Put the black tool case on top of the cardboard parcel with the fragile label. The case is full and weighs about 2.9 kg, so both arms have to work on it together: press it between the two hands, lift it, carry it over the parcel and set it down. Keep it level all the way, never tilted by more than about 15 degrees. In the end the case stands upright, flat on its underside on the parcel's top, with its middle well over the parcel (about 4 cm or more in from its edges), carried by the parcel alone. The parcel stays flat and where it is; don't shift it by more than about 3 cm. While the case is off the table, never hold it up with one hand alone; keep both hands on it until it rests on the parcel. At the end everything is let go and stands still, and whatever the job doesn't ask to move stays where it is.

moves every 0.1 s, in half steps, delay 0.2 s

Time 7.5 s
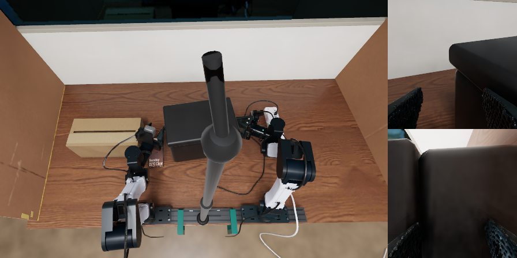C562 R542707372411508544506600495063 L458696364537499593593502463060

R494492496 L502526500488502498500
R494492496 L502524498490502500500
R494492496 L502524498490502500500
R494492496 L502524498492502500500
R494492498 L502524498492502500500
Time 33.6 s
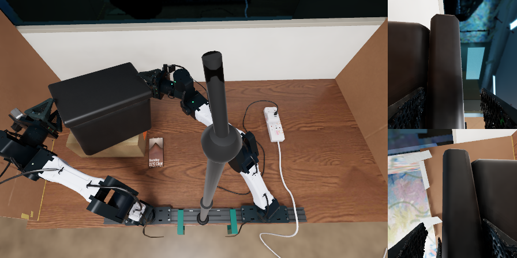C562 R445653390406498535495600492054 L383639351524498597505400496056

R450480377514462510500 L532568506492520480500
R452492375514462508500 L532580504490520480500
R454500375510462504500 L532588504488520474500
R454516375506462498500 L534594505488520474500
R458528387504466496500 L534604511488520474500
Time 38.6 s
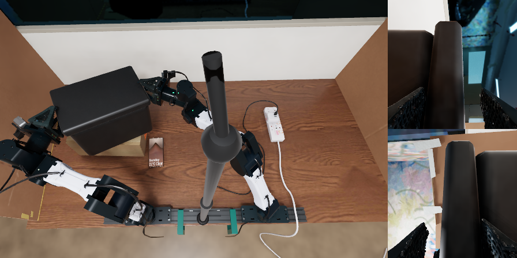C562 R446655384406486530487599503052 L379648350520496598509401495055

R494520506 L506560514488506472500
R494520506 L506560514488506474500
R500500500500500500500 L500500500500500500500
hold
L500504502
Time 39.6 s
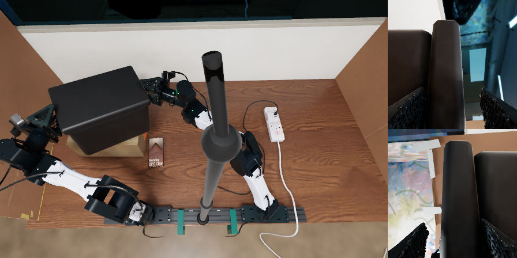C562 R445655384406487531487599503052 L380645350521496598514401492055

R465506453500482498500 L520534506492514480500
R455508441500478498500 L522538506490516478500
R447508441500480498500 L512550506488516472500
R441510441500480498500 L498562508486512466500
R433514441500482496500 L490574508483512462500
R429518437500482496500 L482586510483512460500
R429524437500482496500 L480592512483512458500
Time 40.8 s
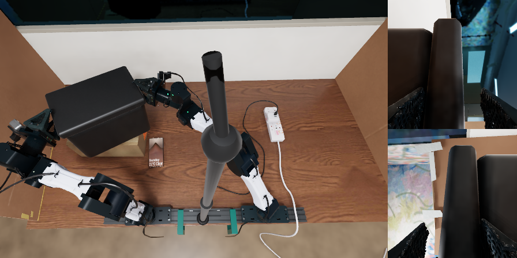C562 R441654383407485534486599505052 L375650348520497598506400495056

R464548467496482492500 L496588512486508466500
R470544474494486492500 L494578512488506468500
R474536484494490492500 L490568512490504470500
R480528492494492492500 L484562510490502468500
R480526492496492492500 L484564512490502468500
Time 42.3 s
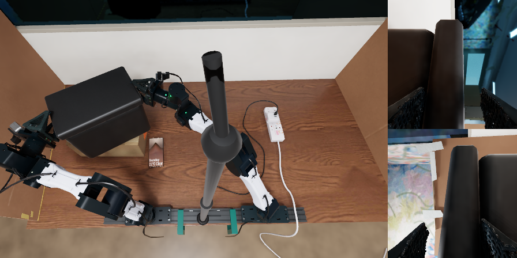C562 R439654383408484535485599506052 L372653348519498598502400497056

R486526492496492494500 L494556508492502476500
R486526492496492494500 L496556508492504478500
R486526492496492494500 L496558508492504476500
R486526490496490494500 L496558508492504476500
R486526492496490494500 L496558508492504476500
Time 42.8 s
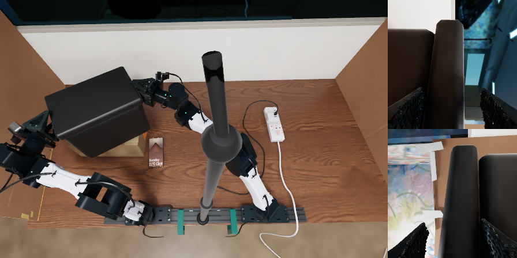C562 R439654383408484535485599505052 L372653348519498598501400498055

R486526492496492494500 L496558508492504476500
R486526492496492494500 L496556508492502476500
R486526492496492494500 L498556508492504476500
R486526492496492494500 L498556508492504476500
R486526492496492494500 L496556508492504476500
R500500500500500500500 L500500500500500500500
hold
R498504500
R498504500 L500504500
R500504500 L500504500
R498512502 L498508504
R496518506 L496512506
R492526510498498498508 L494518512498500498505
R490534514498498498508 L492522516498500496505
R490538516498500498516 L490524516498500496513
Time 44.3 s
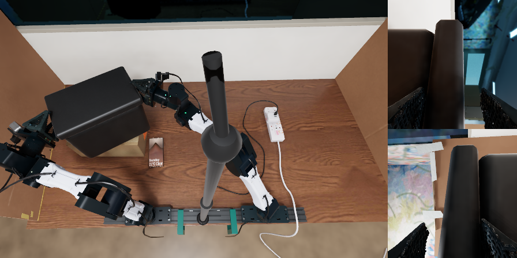C562 R439654383408484535485599506053 L372653348519498598502400497056

R492542520496500496512 L490526518498502496510
R498546524494502494518 L488526514498500494515
R504548528496504492512 L482530510498500494510
R521552538494506492518 L470532502496496492516
R535554545494510490513 L456536495496490488511
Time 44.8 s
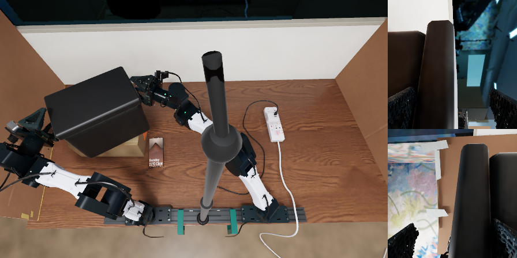C562 R439651382408480534482598507075 L371651349518497598506400496077

R555554553494514490511 L444538483496484488509
R573554561492518488506 L430542471496478486500
R593542565492522488500 L423540455496472484500
R609516564496526492500 L419538443496468484500
R625444560506530504500 L417536439496464484500
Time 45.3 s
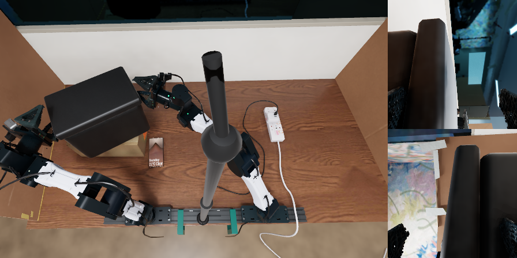C562 R441654382408481533482598506091 L372649348519497598508400495093

R637380558518534514500 L423536443496462484500
R631354560522536520500 L429540457496466484500
R615366560522534520500 L430546467496466484500
R595394559518532516500 L428552477496468484500
R585414561514532512500 L426554479498468486500
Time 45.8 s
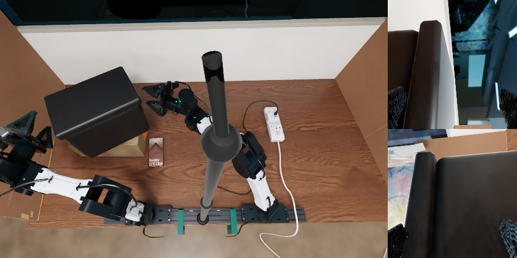C562 R448667381406494533492600497092 L370646341516497599508400496093

R585414563514532512500 L426554481498468486500
R585410565516532514500 L426556481496468484500
R585410565516532514500 L424560481496468478500
R577416557514530512500 L432554487498472486500
R557434541512524510500 L444548495498476488500
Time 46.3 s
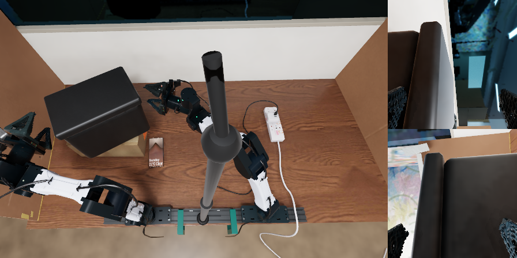C562 R451664383406492534491600498092 L369646339514497599507400496093

R528460524508516506500 L454540501498482488500
R508488514504510502500 L468524500498486492500
R500500510 L482510500500492498500
R498502506 L492502500
R498502502
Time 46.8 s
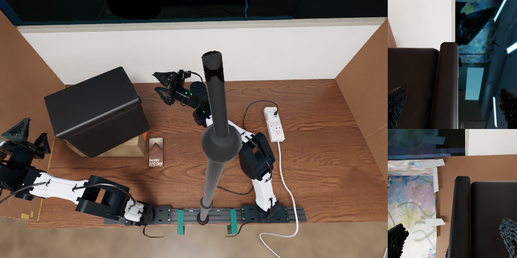C562 R460655388411486544487599506092 L362652338504498600502400498093

R496502500
R496502500
R496502500
R496504500
R496508500
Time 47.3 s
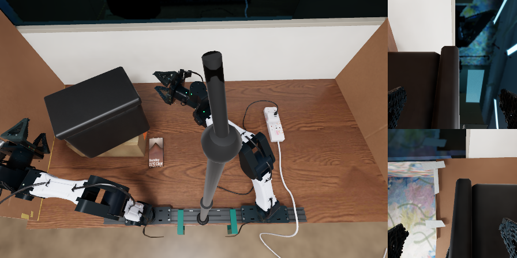C562 R460654389412485545487599507092 L361653338502498600503400498093

R496508500
R496508500
R496508500
R496508500
R496508500
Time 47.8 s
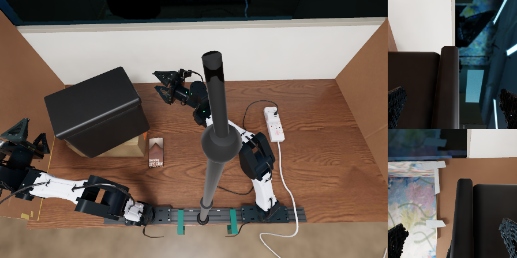C562 R460654389412485545487599507092 L361653338502498600502400498093

R498508500
R498508502
R498508502
R498508500
R498506500
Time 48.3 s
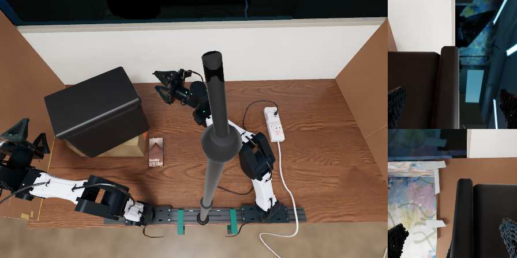C562 R460654389412485545487599507092 L361653338502498600502400498093

R498508502
R498506502
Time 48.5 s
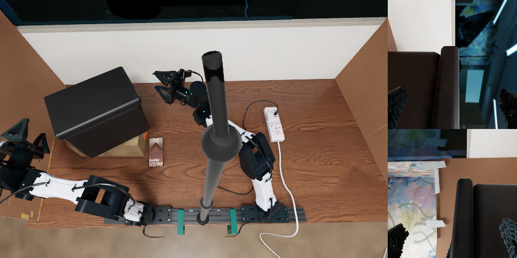C562 R460654389412485545487599507092 L361653338502498600502400498093

done
